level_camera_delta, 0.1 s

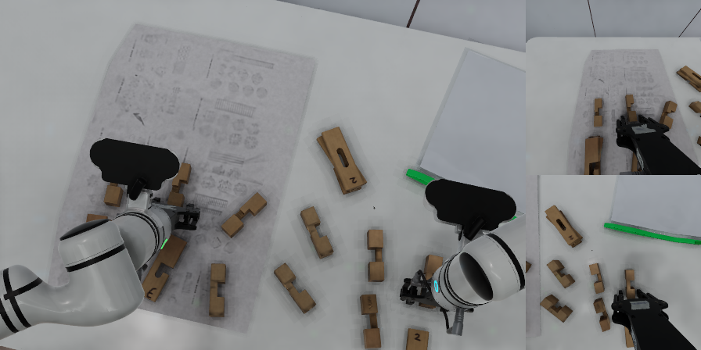R 223 934 108, 1 100 0, 98 -1 -22, 40. L -127 929 235, 6 92 39, 98 1 -18, 41. Camera 949, 0 96 29, 100 0 0

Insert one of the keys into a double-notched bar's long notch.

R500502500500501500460 L501501500500500500459
